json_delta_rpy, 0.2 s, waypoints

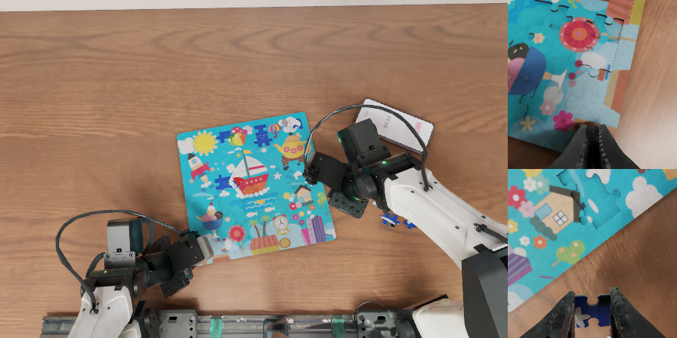R 267 -133 56, 18 14 -97, 89 -45 10, 24. L 138 157 20, 28 -60 -75, -90 -43 1, 0. Camera 27 30 890, 33 1 -95, 0 -100 -2

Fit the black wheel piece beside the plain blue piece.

{"right": {"position": {"x": 46.0, "y": 71.9, "z": 1.0}, "rotation": {"roll": 0.2, "pitch": 2.2, "yaw": -31.6}, "grip": 0.22}, "left": {"position": {"x": -10.5, "y": 5.6, "z": -10.3}, "rotation": {"roll": 2.3, "pitch": 2.7, "yaw": 0.6}}}
